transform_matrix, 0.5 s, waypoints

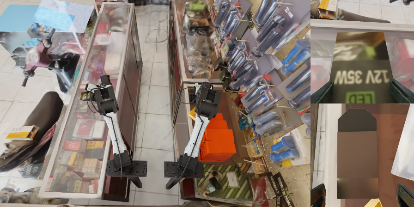R 512 -289 67, 50 1 -87, 4 -100 1, 78. L 486 466 108, 4 86 -51, 100 0 7, 52. Camera -154 13 1119, 51 0 -86, 2 -100 2
right matrix: 0.866 0.040 0.499 0.512 0.037 -0.999 0.015 -0.289 0.499 0.006 -0.867 0.067; gripper: 0.078
left matrix: -0.062 0.997 0.040 0.486 0.513 -0.003 0.858 0.466 0.856 0.074 -0.512 0.108; gripper: 0.052

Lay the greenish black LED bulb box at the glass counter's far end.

right matrix: 0.872 0.042 0.487 0.525 0.037 -0.999 0.020 -0.287 0.488 0.001 -0.873 0.022; gripper: 0.079
left matrix: 0.003 1.000 0.023 0.476 0.523 -0.021 0.852 0.462 0.853 0.010 -0.523 0.075; gripper: 0.039
